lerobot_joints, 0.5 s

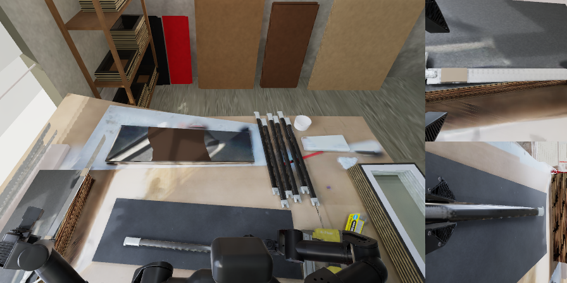R joints -66 -62 115 -126 -39 0 8, 228 16 41, 4 86 -52, 100 -4 0, 32. L joints 5 46 68 -91 -58 32 -99, 190 816 217, 33 34 -88, -5 -93 -37, 103. Camera -45 55 1185, 65 3 -76, 5 -100 0
{"right_j1.pos": -66.0, "right_j2.pos": -62.0, "right_j3.pos": 114.9, "right_j4.pos": -125.7, "right_j5.pos": -39.3, "right_j6.pos": 0.5, "right_j7.pos": 7.5, "right_grip.pos": 31, "left_j1.pos": 5.1, "left_j2.pos": 45.9, "left_j3.pos": 67.8, "left_j4.pos": -90.9, "left_j5.pos": -58.3, "left_j6.pos": 32.5, "left_j7.pos": -99.0, "left_grip.pos": 100}

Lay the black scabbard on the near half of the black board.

{"right_j1.pos": -65.0, "right_j2.pos": -61.1, "right_j3.pos": 115.2, "right_j4.pos": -124.1, "right_j5.pos": -38.7, "right_j6.pos": -0.6, "right_j7.pos": 7.2, "right_grip.pos": 0, "left_j1.pos": 5.1, "left_j2.pos": 45.9, "left_j3.pos": 67.8, "left_j4.pos": -90.9, "left_j5.pos": -58.3, "left_j6.pos": 32.5, "left_j7.pos": -99.0, "left_grip.pos": 100}
